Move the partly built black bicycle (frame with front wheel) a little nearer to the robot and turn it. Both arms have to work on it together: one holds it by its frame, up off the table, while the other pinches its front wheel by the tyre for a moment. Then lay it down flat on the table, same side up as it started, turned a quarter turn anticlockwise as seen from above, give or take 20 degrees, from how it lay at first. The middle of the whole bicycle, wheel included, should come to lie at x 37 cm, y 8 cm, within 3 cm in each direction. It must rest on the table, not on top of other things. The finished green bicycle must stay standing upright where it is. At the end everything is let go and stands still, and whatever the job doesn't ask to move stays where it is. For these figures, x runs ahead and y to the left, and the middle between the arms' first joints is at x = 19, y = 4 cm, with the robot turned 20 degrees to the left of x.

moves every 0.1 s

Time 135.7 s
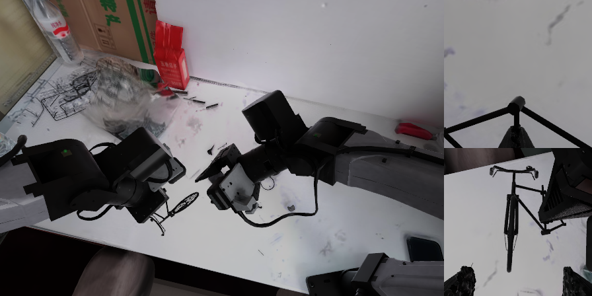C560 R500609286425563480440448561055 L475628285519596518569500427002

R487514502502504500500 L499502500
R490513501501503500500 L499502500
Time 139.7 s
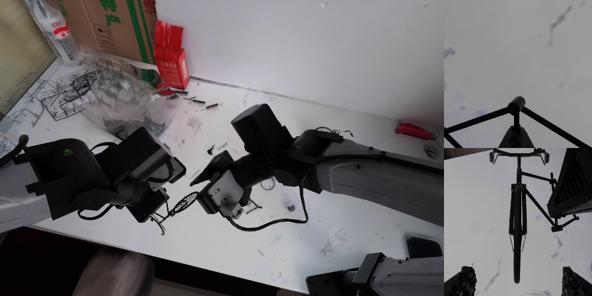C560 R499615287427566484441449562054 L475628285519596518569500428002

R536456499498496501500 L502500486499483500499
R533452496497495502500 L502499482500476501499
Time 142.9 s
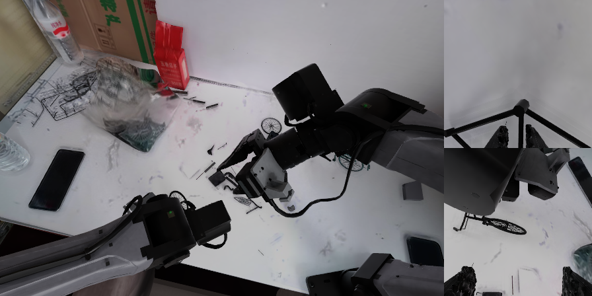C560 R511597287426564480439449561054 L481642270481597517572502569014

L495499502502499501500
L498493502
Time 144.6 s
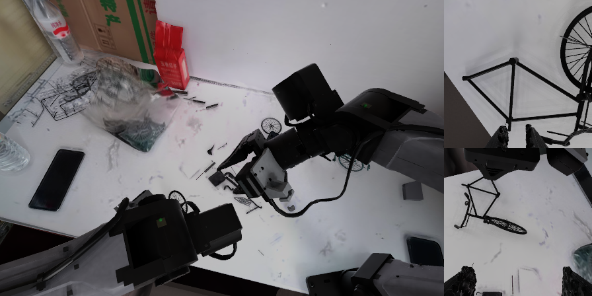C560 R511597288426564480439449561054 L484626267485596522571496570014

L500482497
L500489498
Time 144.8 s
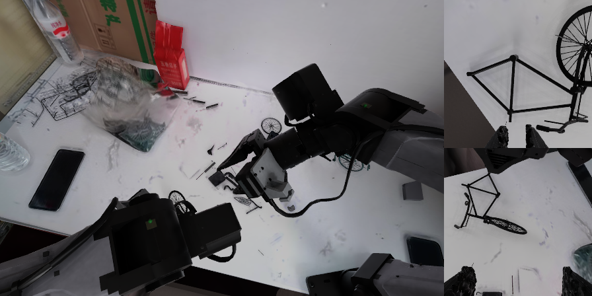C560 R511597288426564480439449561054 L484623267487597522571494570014

L500497499
L500503499
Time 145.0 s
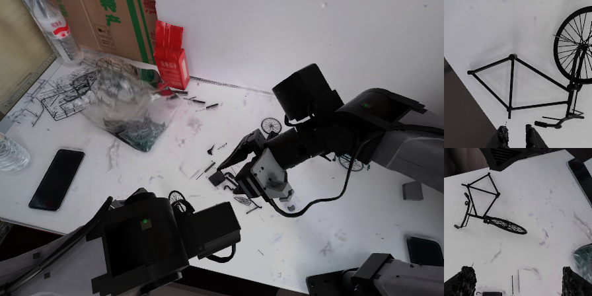C560 R511597288426564480439449561054 L484622266487597523571493570014

L501504499
L501504499
L501504499
L501504499
L501504499
L501503499
L501504499
L501503500
L500503500
L500503500
L500503500
L500503500
L500503500
L500503500
L500503500
L500503500
L500503500
L500503501
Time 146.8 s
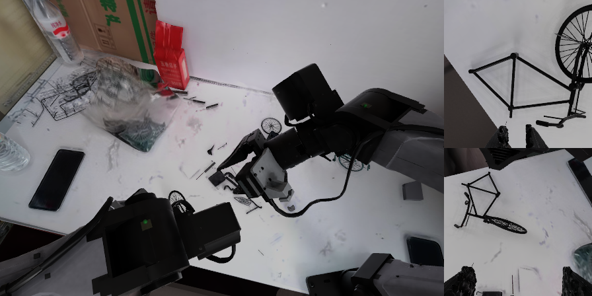C560 R511597288426564480439449561054 L484622266487597522571494570014

L501502501
L501502501
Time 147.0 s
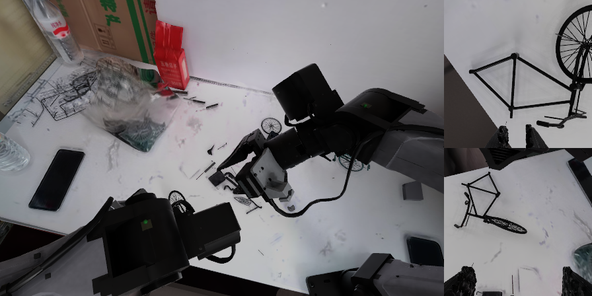C560 R511597288426564480439449561054 L484622266487597522571494570014

L501502501
hold
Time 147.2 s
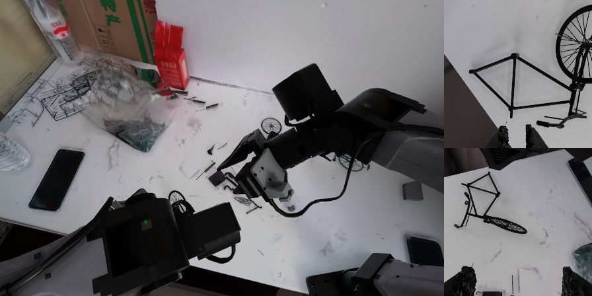C560 R511597288426564480439449561054 L484622266487597522571494570014

hold
hold
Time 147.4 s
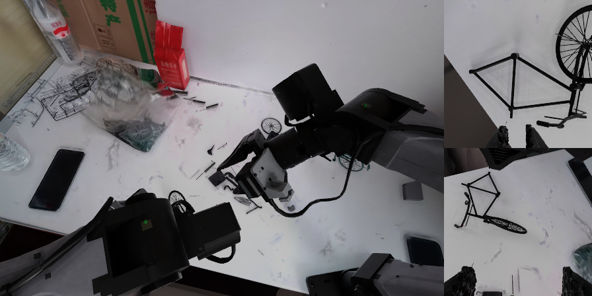C560 R511597288426564480439449561054 L484622266487597522571494570014

done
